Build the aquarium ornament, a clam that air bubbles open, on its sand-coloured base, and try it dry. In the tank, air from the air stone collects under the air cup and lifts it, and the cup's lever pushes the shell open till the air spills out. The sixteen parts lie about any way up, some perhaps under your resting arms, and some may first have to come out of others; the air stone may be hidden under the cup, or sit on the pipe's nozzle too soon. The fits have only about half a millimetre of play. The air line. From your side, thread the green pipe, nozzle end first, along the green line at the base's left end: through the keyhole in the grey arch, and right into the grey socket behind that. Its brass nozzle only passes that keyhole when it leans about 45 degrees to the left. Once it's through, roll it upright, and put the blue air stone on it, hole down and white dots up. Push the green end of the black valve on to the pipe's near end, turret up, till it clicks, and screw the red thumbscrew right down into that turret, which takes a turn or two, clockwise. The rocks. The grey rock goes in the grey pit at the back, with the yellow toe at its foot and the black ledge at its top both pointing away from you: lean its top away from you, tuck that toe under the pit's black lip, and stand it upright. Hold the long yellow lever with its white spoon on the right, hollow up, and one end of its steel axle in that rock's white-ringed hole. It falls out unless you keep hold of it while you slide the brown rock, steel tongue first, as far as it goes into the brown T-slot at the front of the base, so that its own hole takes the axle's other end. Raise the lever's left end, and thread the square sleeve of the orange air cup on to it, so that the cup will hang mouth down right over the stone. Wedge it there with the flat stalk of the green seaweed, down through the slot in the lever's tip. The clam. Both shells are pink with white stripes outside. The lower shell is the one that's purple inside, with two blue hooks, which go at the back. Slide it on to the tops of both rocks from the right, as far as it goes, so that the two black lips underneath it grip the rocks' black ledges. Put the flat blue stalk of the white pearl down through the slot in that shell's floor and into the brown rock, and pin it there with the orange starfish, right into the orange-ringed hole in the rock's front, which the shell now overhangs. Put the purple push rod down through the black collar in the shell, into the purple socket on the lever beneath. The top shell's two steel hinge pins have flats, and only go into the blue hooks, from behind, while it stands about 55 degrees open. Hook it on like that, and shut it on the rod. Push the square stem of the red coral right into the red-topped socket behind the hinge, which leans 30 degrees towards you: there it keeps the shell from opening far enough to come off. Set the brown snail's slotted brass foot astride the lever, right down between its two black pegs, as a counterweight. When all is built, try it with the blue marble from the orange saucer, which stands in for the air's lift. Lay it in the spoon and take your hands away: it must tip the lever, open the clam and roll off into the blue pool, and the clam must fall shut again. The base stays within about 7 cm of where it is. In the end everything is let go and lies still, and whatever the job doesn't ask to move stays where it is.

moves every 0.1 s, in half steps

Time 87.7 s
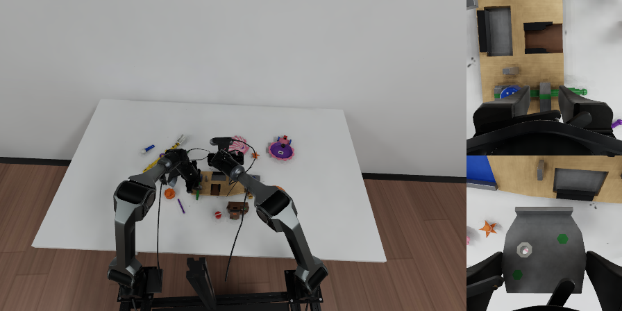C555 R500732411509581558400510501095 L468751387527596500494502400034

L485514511497490503500
L486514509497492503500
L489514504497494503500
L491512502
